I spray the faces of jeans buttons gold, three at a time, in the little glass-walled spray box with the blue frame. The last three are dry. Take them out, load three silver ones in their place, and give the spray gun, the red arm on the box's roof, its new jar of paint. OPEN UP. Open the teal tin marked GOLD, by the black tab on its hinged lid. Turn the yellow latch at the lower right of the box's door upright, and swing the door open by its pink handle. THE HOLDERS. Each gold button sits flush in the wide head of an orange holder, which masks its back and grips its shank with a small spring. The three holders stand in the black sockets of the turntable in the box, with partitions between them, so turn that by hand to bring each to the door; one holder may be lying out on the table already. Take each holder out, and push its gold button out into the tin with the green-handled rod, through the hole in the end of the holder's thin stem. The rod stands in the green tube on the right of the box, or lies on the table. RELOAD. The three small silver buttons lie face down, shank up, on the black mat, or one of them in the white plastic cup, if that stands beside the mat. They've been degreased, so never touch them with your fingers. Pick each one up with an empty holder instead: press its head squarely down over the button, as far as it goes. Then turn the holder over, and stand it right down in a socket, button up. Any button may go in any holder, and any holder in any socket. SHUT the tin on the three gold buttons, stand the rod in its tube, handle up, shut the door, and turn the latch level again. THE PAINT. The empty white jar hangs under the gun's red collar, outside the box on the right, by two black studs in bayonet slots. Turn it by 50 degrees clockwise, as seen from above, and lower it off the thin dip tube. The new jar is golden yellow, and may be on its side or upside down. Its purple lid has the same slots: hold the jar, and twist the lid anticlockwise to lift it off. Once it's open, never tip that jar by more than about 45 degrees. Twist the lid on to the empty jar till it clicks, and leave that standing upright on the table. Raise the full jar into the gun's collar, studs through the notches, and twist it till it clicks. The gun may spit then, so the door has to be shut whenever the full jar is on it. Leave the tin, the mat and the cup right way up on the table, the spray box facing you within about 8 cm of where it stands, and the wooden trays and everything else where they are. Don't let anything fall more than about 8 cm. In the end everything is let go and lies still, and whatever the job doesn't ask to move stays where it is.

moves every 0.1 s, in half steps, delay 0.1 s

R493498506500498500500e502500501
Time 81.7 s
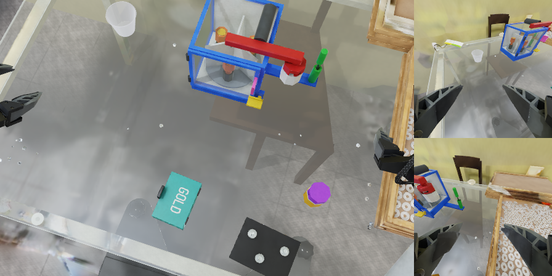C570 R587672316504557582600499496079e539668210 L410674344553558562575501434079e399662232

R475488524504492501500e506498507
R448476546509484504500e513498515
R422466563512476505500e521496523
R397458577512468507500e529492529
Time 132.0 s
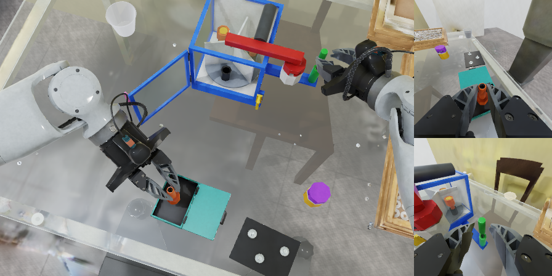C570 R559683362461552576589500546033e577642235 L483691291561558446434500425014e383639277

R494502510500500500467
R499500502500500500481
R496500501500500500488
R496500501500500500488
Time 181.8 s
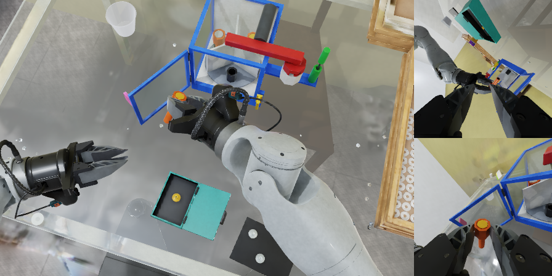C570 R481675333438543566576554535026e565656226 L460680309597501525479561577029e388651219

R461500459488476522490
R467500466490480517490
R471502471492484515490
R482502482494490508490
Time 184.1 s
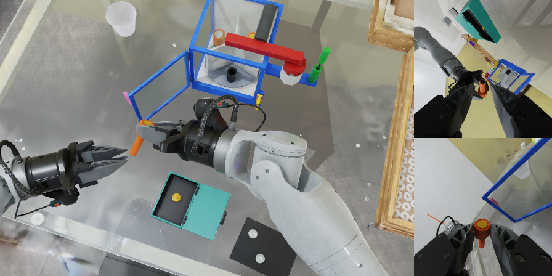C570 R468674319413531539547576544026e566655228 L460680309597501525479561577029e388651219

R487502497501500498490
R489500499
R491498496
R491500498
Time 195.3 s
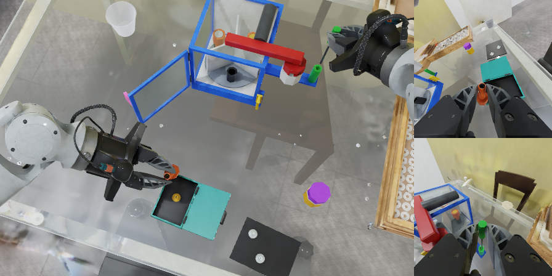C570 R558666365461553575589500546014e586626238 L482689300578561487458536417014e376645250

L508502498484498502490
L508502498484496502490
L507502496480496503490
L510502497480496503490
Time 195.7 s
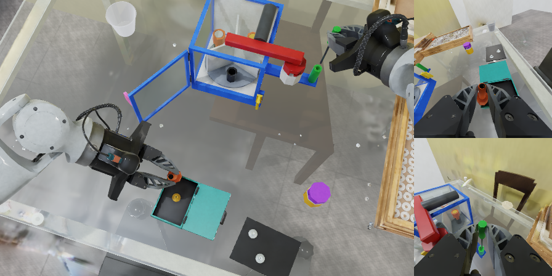C570 R558666365461553575589500546014e586626238 L483689299577561481459524412014e379647253

L508502500482496503490
L507502496480498503490
L507502496480496503490e506500523
L510502497480496503490e505496524
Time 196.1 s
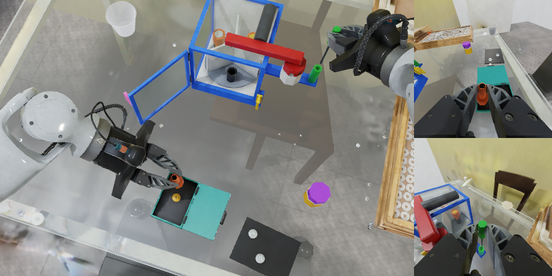C570 R558666365461553575589500546014e586626238 L485690298576559474461510408014e382649256

L506504498480498503490
L504502499488498501490
hold
hold
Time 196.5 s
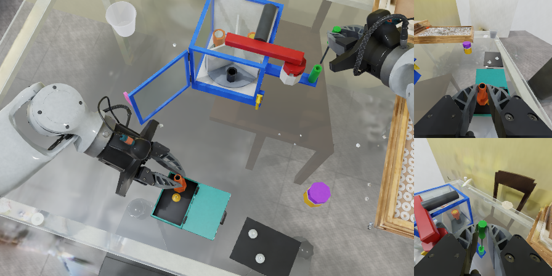C570 R558666365461553575589500546014e586626238 L486690298576558470463500407014e383649259

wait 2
R494498493502496499490e503496497
R478492475502480501490e512484490
R460490447501462502490e519468486
R460492424500456500490e524460481
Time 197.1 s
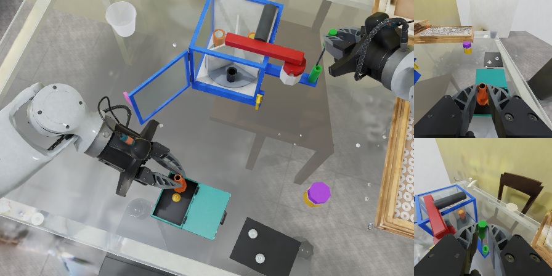C570 R555665361452551571583500555014e588623237 L486690298576558470463500407014e383649259

R468496409498454501490e524458475
R478502413496460501490e519464478
R491504440498474499490e512476484
R497504474498490499490e505490495
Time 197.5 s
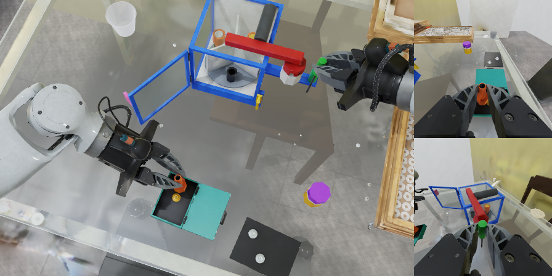C570 R548664345433551554564502577014e592616233 L486690298576558470463500407014e383649259

R500502494
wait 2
R499504498
R499504498
hold
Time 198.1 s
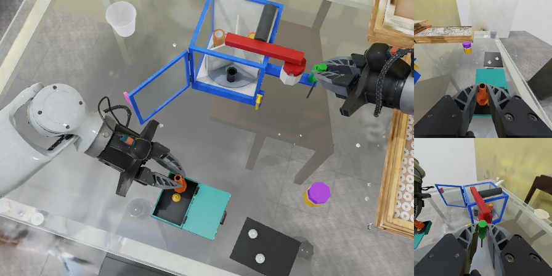C570 R548664343432552552562502579014e592615233 L486690298576558470463500407014e383649259

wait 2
R454494492502484501490e496500514
R343480465506448507490e483498550
R231464414509404510490e462488594
R310472431505430505490e471490568
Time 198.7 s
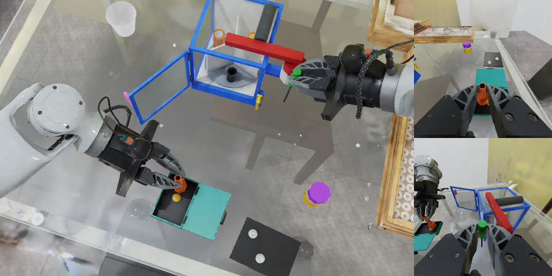C570 R528662337419549534540502592014e590615238 L486690298576558470463500407014e383649259

R325476395506422500490e463478575
R313484330505394496490e445462592
R329490305504386493490e434456599
R420500371504426491490e453464561
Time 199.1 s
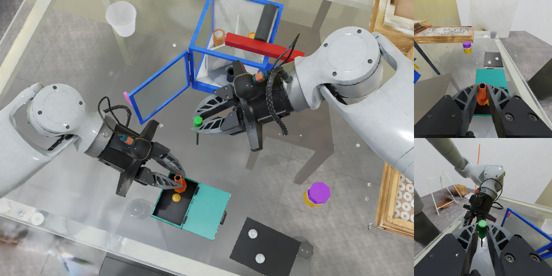C570 R489658309415548477474499597014e581610255 L486690298576558470463500407014e383649259

R473502449502470493490e478482527
R495502491501494498490
hold
hold
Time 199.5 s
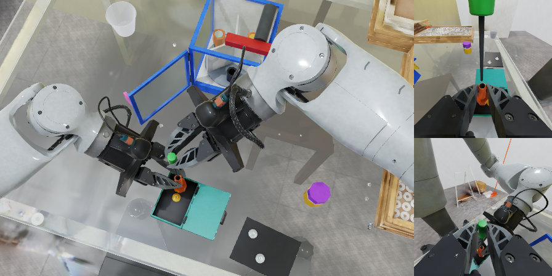C570 R483658298424551460453500588014e576606261 L486690298576558470463500407014e383649259

hold
R499506498
R499510498
R499508498
R498508501
R498510501
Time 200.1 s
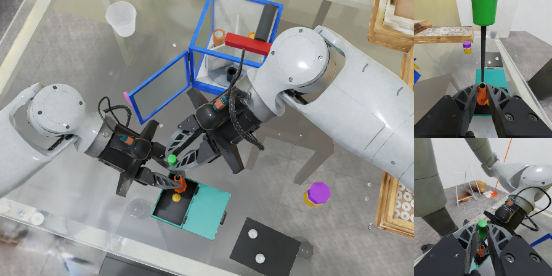C570 R483659297424551460453500588014e576607261 L486690298576558470463500407014e383649259

R498508501
R498508501e497488505
R498510501e495488505
R501508502
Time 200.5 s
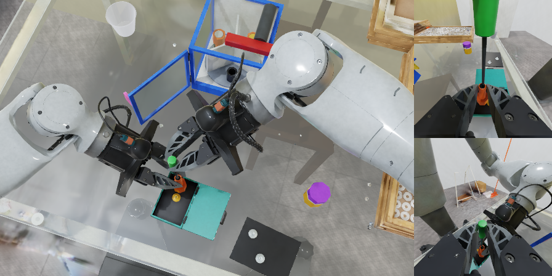C570 R483661297424551460453500588014e576607262 L486690298576558470463500407014e383649259

R499508502
R499510502
R498508501
R498508501
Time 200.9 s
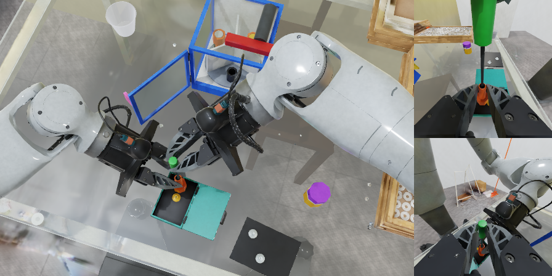C570 R483662297424551460453500588014e576606262 L486690298576558470463499407014e383649259

R500510500
R500510500
R498506501e497490505
Re497490505
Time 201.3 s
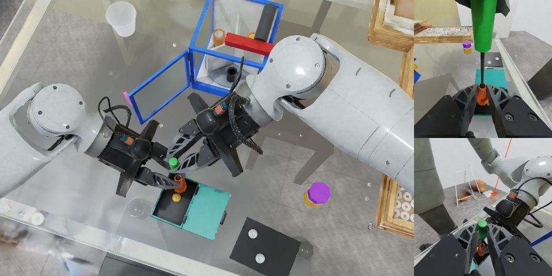C570 R483664297424551460453500588014e576607262 L486690298576558470463499407014e383649259

hold
hold
hold
R498518501
R498538501
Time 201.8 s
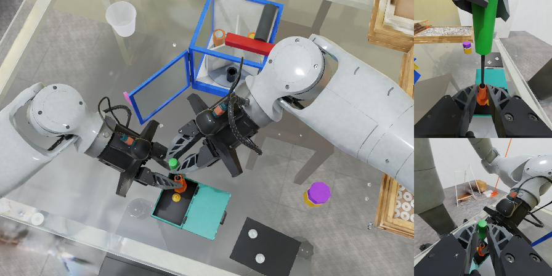C570 R483664297424551460453500588014e575606263 L486690298576558470463499407014e383649259

R499552498
R499552498
R499548498
R498542499
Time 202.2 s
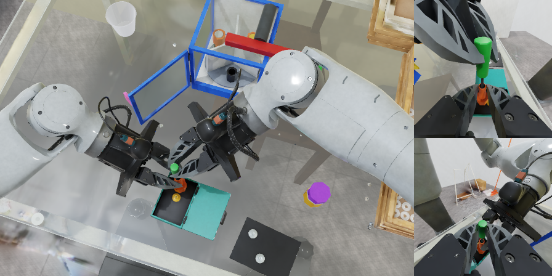C570 R483674298424551460453499588014e573610264 L486690298576558470464500407014e383649259

R498532499
R499524498
R499516498
R499510498
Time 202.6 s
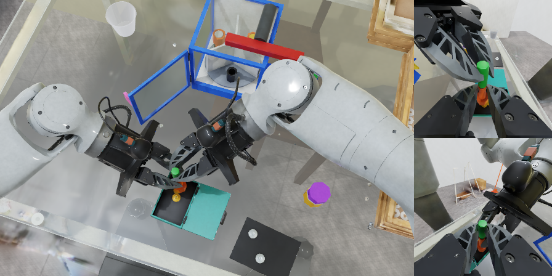C570 R483679297424551460453499588014e572612264 L486690298576558470463499407014e383649259

R499468498
R500428500
R501404502
R501404502
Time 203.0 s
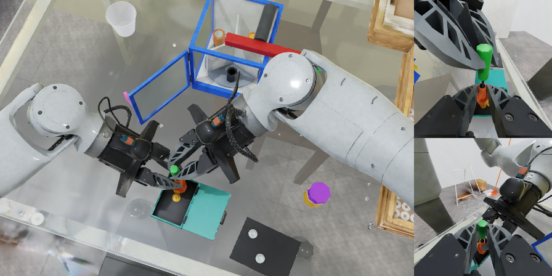C570 R482671297424551460453500588014e574609264 L486690298576557470463499407014e383649259

R502420501e511450495
R502436501e508456498
R504468501
R502490501
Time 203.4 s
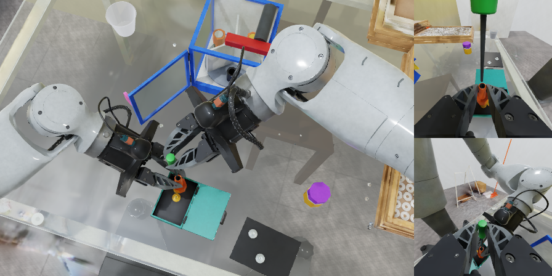C570 R482657297424551460453499588014e576601263 L486690298576557470463499407014e383649259

hold
hold
R506498515501508502490e507506494
R525498559502530506490e522524475
R562504618503560510490e542546449
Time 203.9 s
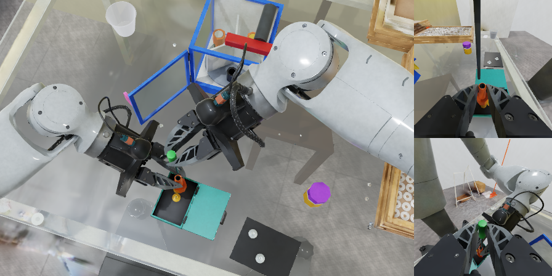C570 R483656300422551464457498590014e577602261 L486690298576557470463499407014e383649259

R618514654503584512490e553558423
R682530661502598506490e558558403
R737546641498602499490e553550394
R757552602496596495490e542538397
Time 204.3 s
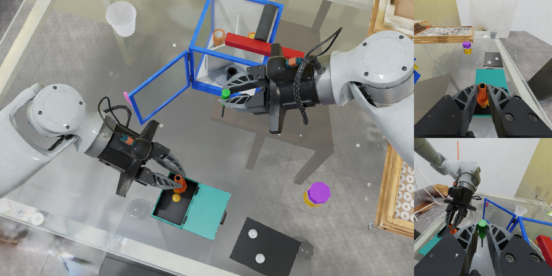C570 R511660330414548516516495599014e586611247 L486690298576557470463499407014e383649259

R730548556495576491490e530522415
R653532519496546493490e518510445
R566512504499518498490e506504477
R515504500
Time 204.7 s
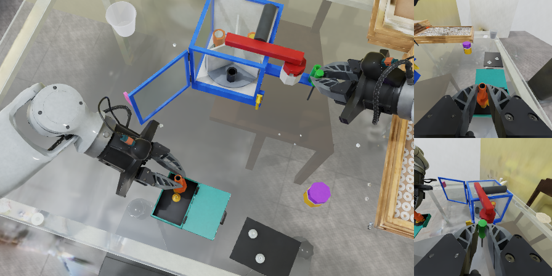C570 R549667341431552551557495582014e592616232 L486690298576557470463499407014e383649259

hold
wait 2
R500498515500506500490e499506502
R503494547502522501490e492520508
R506492581504538505490e482538518
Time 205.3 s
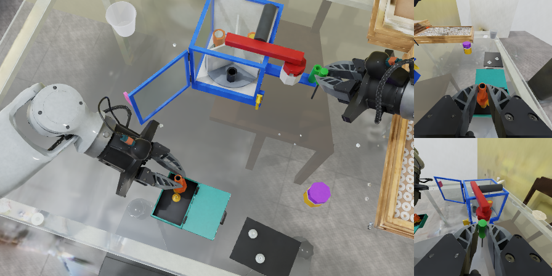C570 R551667344435552555562495578014e592617232 L486690298576557470463499407014e383649259

R513498590500548508490e475550522
R527506580496550507490e470556519
R533512557496544507490e472550512
R524510533498528507490e481534505
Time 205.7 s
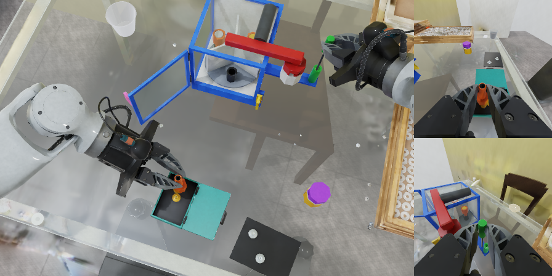C570 R556667361455550574585497553014e587625235 L486690298576557470463499407014e383649259

R509508510497512503490e490516503
hold
hold
hold
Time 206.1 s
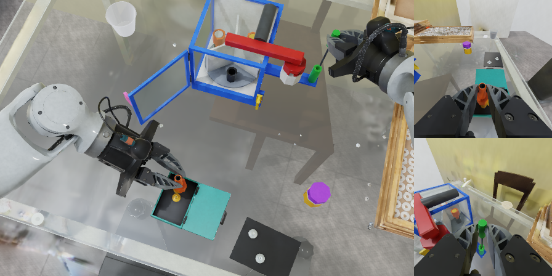C570 R559668364461551577589500545014e585629236 L486690298576557470463499407014e383649259

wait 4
R500506500
R500512500
R501518502
R500522500
